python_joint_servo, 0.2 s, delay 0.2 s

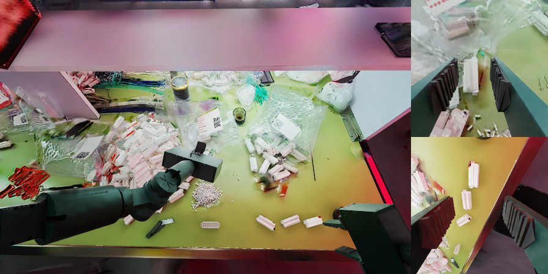R joints -90 97 93 -118 -2 105 82, 353 -226 125, 20 11 -97, -92 -31 -23, 55. L joints 15 88 60 -50 -35 18 -121, 602 100 53, 58 -25 -78, -32 -94 6, 35. Camera 324 83 658, 50 2 -87, 2 -100 -2
right.servo_j([-1.570, 1.694, 1.625, -2.063, -0.040, 1.826, 1.426])
right.gripper.move(0.055)
left.servo_j([0.268, 1.540, 1.051, -0.870, -0.614, 0.316, -2.107])
left.gripper.move(0.035)

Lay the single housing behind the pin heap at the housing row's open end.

left.servo_j([0.323, 1.551, 1.066, -0.780, -0.615, 0.268, -2.092])
left.gripper.move(0.034)
